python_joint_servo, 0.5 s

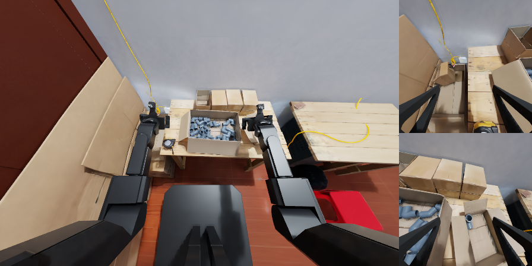R joints -5 10 0 -87 0 0 35, 603 -279 158, 84 -10 -54, 0 -98 18, 99. L joints 6 -8 0 87 1 -1 -36, 611 258 163, 84 6 -54, 0 -99 -12, 99. Torso joints 85. Base. Camera 217 24 670, 50 0 -87, 0 -100 0
right.servo_j([-0.089, 0.172, 0.007, -1.513, 0.007, 0.006, 0.613])
right.gripper.move(0.099)
left.servo_j([0.111, -0.136, -0.008, 1.513, 0.020, -0.010, -0.627])
left.gripper.move(0.099)
torso.move(0.085)
base.move(0.000, 0.000, 0.000)

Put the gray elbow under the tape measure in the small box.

base.move(0.025, 0.001, 0.000)
